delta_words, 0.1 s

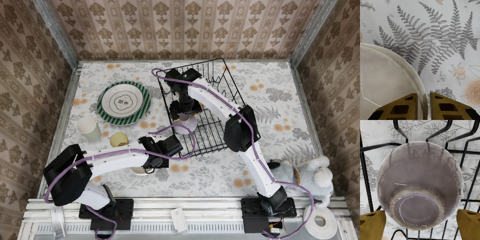R 19 893 523, -1 100 1, 94 1 33, 68. L -101 930 341, -7 95 31, 100 6 3, 7. Camera 992, 0 87 49, 100 0 0

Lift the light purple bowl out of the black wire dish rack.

R left 6 down 5 away 4 tipleft 1 close 1 L right 3 down 8 away 2 tipnear 2 ccw 1 tipleft 2 close 7
